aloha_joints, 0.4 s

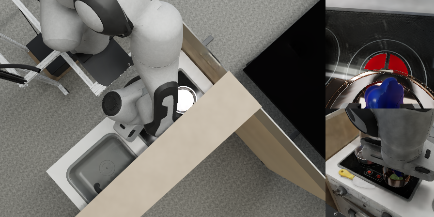R joints 48 27 -44 -152 118 152 -71, 366 -39 32, 32 17 -93, 19 -98 -11, 32. Camera 418 -10 1217, -4 2 -100, 67 74 -1
[0.840, 0.475, -0.769, -2.655, 2.064, 2.650, -1.234, 0.42]

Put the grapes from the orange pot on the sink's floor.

[0.843, 0.476, -0.771, -2.655, 2.063, 2.651, -1.231, 0.00]
